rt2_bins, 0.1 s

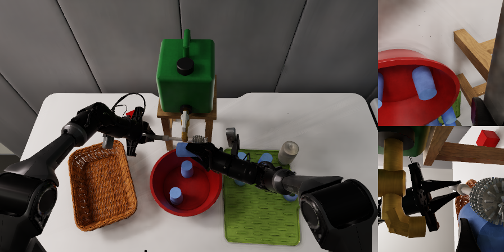R 357 0 192, 44 87 -20, -3 -21 -98, 38. L 411 133 170, 24 -46 -85, 94 -9 32, 14. Camera -6 -23 896, 54 4 -84, 5 -100 -2

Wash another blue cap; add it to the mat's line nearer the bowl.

0 128 128 128 128 128 128 255 128 131 127 128 128 128 255
